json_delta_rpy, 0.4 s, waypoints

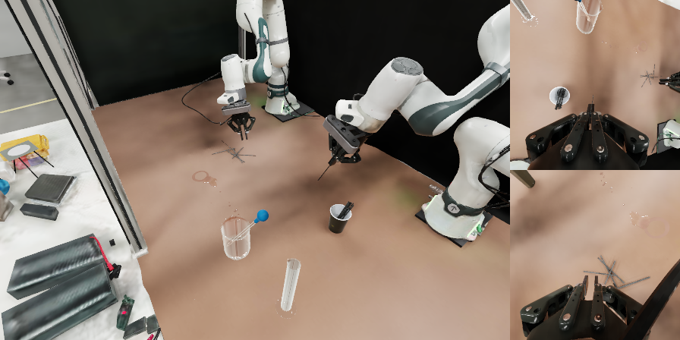R 402 -243 105, 0 28 -96, 83 -54 -16, 16. L 347 233 252, 11 -31 -94, -1 -95 31, 2. Camera 924 659 789, -41 -64 -65, -84 54 0

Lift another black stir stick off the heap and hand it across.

{"right": {"position": {"x": 5.3, "y": -21.9, "z": -27.8}, "rotation": {"roll": -5.4, "pitch": 1.3, "yaw": -7.5}}, "left": {"position": {"x": -10.4, "y": 44.3, "z": -1.5}, "rotation": {"roll": 5.5, "pitch": -1.4, "yaw": 0.6}, "grip": 0.00}}
